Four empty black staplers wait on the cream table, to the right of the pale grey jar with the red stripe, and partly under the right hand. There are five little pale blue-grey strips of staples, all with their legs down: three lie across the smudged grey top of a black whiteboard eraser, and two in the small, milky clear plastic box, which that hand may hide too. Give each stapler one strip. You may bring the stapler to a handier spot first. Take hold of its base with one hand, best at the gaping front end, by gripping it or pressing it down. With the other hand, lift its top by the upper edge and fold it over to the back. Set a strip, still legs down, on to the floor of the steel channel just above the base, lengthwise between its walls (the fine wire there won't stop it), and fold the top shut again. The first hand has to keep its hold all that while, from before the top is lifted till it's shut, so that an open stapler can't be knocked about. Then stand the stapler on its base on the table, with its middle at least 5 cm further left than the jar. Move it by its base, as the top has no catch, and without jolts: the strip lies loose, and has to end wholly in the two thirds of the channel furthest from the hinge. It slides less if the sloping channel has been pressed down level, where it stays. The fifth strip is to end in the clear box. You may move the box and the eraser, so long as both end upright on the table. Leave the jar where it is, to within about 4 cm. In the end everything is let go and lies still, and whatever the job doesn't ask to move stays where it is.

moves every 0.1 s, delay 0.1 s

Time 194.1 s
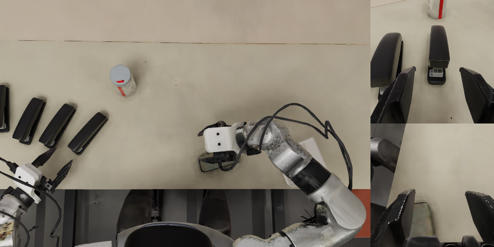C580 R513688267430571490487500599052e573647235 L434698263553538576582499443043e423660190

hold
hold
hold
hold
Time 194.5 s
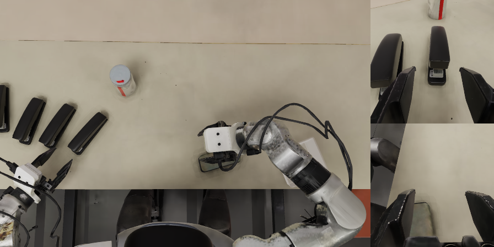C580 R513688267430571490487500599052e573647235 L434698263553538576582499443043e423660190

hold
hold
hold
hold
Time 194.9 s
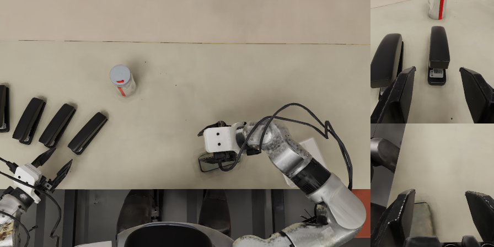C580 R513688267430571490487500599052e573647235 L434698263553538576582499443043e423660190

hold
hold
hold
hold
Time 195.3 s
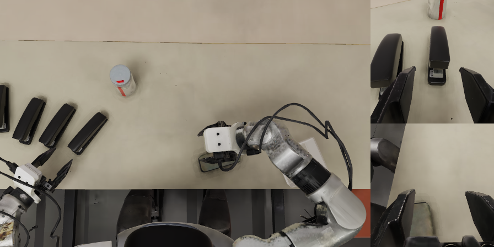C580 R513688267430571490487500599052e573647235 L434698263553538576582499443043e423660190

done
